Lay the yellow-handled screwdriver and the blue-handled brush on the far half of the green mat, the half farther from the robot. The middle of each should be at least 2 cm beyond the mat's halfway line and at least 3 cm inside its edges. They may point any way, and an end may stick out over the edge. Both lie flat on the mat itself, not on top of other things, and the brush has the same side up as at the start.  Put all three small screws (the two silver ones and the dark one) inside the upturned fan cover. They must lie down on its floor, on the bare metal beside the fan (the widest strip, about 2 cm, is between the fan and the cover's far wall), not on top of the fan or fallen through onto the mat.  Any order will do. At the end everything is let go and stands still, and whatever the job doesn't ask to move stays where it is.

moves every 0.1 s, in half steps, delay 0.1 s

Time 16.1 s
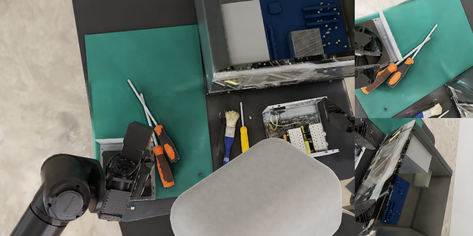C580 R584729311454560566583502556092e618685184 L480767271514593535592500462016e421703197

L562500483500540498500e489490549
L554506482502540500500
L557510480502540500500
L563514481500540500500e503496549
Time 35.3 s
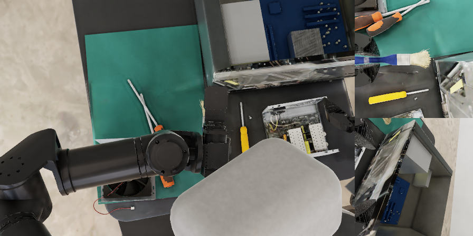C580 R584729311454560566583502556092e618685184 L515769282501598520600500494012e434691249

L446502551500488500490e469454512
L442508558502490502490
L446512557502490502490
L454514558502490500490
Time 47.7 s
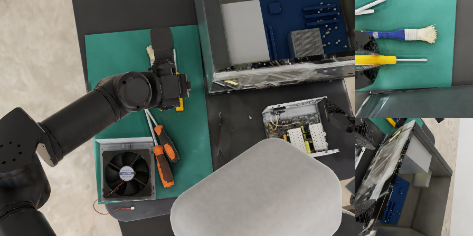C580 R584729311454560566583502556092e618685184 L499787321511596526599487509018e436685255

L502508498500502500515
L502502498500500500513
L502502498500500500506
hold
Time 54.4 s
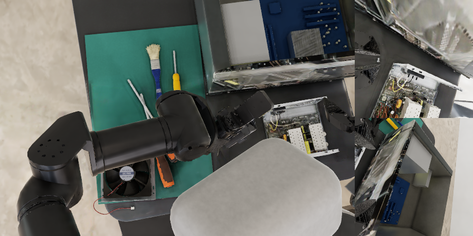C580 R584729311454560566583502556092e618685184 L547788300546584530555500417017e448693256

L506510503
L505508505
L504506503
L504506501
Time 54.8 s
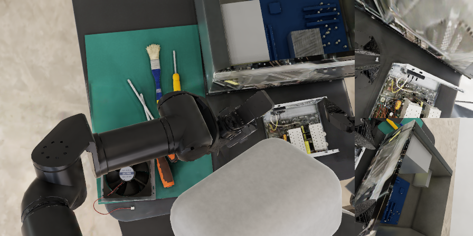C580 R584729311454560566583502556092e618685184 L547789301546584530556500417017e450695256

L502506500
L502506500
L502506502e506514491
L502508500e506516489
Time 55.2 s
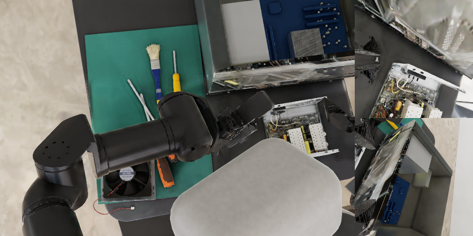C580 R584729311454560566583502556092e618685184 L548790301546584530555500417017e450695255

L502506500
L498508502
L496510501
L500500500
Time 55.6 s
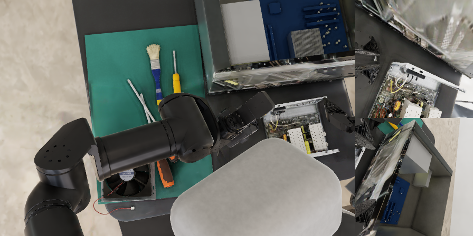C580 R584729311454560566583502556092e618685184 L549791301546583531555500417017e451697254

L500500500500500500500
hold
hold
L500502500500500500494
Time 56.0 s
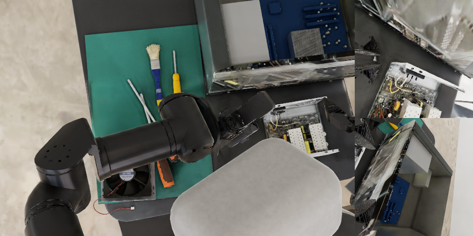C580 R584729311454560566583502556092e618685184 L549791301546583531555500417017e451697254

L500500500500500500494
L500500500500500500491
L500502500500500500493
L500502500500500500494
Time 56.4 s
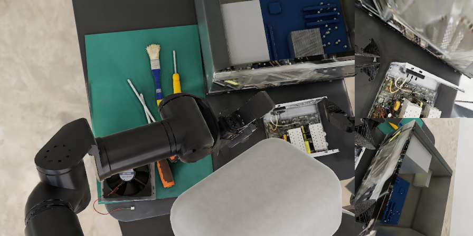C580 R584729311454560566583502556092e618685184 L549791301547583531555500417009e451697254

L498500500500500500495
L498500500500500500495
L498500500500500500495
L494490497500500500504
L491482494
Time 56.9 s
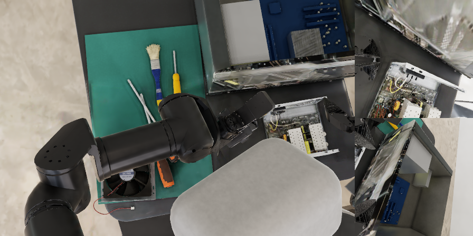C580 R584729311454560566583502556092e618685184 L548791301547583531555500417007e450697254

L485460493
L481442492
L488458498
L497482504e493502495
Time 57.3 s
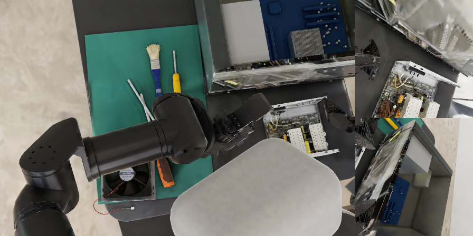C580 R584729311454560566583502556092e618685184 L545784298546583530555499417007e446695254

L500496502e499506494
L502496500
L502496500
hold
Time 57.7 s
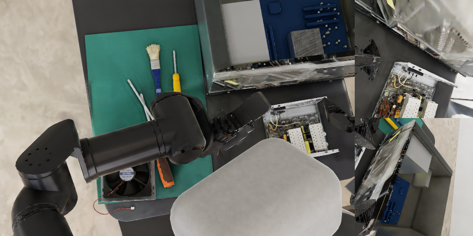C580 R584729311454560566583502556092e618685184 L545783299547583531555500417007e444695253

hold
L481480492500494502500
L463462483497488504500
L451458478497482504500
L447464478497478504500
L442472471495476503500
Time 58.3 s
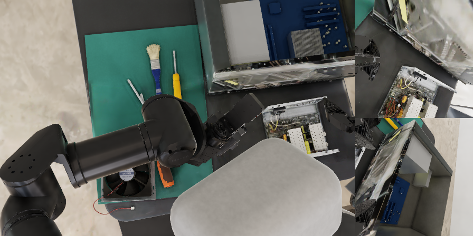C580 R584729311454560566583502556092e618685184 L537777295541585534564500423007e438695249

L442474471495476503500e465518451
L441478470495476503500e467520447
L443482469495474503500
L441486470495474503500
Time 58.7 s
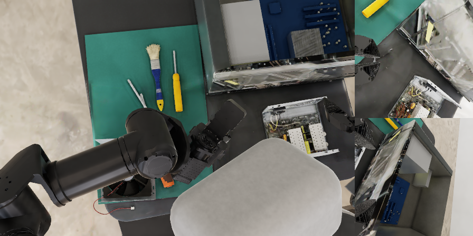C580 R584729311454560566583502556092e618685184 L525772290532587538576500435007e431697240

L441488468493474503500
L436494472495474503500
L436496472496474501500
L434500471494474501500
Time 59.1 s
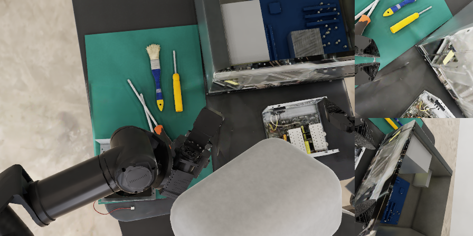C580 R584729311454560566583502556092e618685184 L512770284522589539587500450007e424698231

L433502477496474501500e471502439
L432504483496474501500e475500438
L432506485496472501500
L430508493496472501500
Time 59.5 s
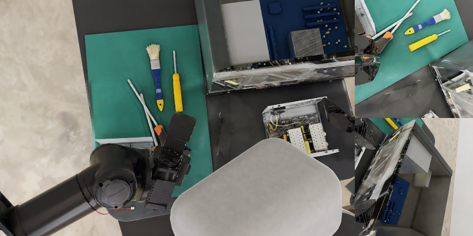C580 R584729311454560566583502556092e618685184 L499770280514591540594500467007e418697220

L430510493496472501500
L429516499496472501500
L431520501496472501500
L436528506496474501500
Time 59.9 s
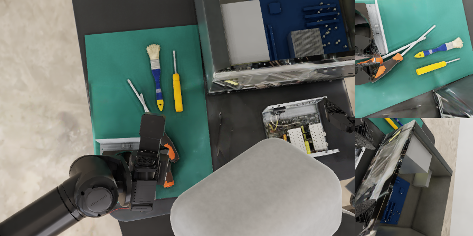C580 R584729311454560566583502556092e618685184 L485773279506592539599500486007e413694212

L444534508498476502500
L460536509498478502500e506512481
L470536507498482502500e511518486
L485530505498490500500
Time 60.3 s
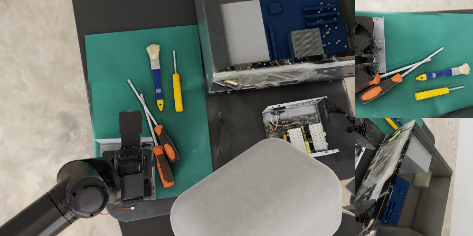C580 R584729311454560566583502556092e618685184 L475779281499592538600501502007e412693208

L493526505
L497520506
L499518504
L502512500500498500514
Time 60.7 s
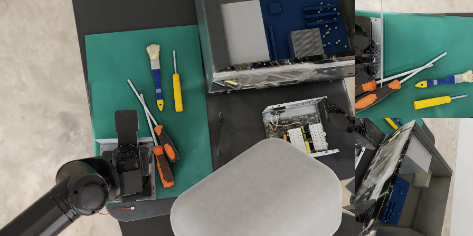C580 R584729311454560566583502556092e618685184 L473783282498593538600500505007e414695207

L502506498500498500509
L502504498500500500506
hold
hold
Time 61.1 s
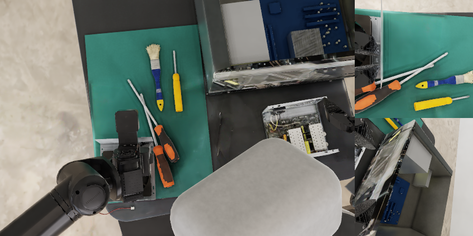C580 R584729311454560566583502556092e618685184 L473784282498593538600500505016e414696207

hold
L500488498
L501478494
L500458492
L498444491
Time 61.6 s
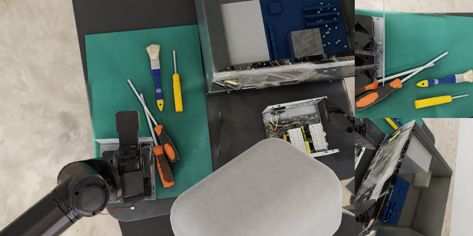C580 R584729311454560566583502556092e618685184 L474782280498593537600500505016e413695207

L498460498
L498484502
hold
hold
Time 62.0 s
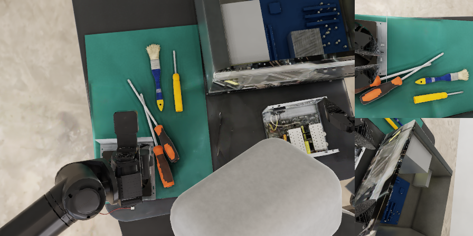C580 R584729311454560566583502556092e618685184 L474776280498593537600500505016e412693206

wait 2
L492478499500500500507
L486456497502500500507
L478448498504500501522
L475454493504500501519
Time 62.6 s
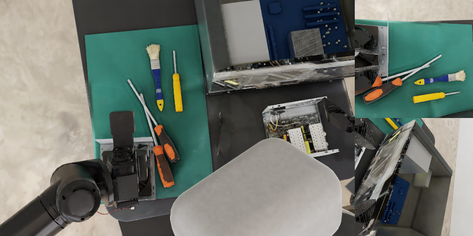C580 R584729311454560566583502556092e618685184 L472771279498593538600500505023e409690205

L471458492502500500530
L471460492500500500521
L461448493500500500514
L453438489498500500505
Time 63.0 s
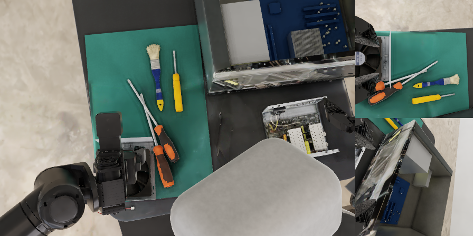C580 R584729311454560566583502556092e618685184 L467762276498593538600500505052e405682202

L466458498
L485484505
hold
hold
